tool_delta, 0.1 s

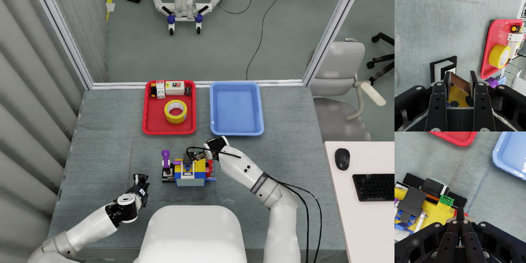R 44 1103 528, -13 93 35, 91 -4 42, 0. L -200 1139 422, 12 69 72, -9 -71 70, 29. Camera 1292, 0 87 49, 100 0 0

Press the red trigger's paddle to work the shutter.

R484507521502497509500 L559491487491510498499
